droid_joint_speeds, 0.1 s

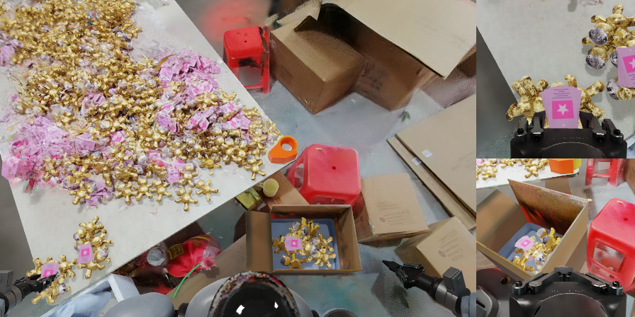R joints -137 46 96 105 37 -16 -67, 199 -479 404, 46 46 -75, 57 -81 -15, 0. L joints 16 27 80 -81 -83 -2 30, 99 739 309, 37 7 -93, 4 -100 -6, 53. Camera 78 20 1470, 42 2 -91, 5 -100 0

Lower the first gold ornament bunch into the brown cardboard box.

[0.00, 0.00, 0.00, 0.00, 0.00, 0.00, 0.00, 1.00, 0.00, 0.00, 0.00, 0.00, 0.00, 0.00, 0.00, 0.88]
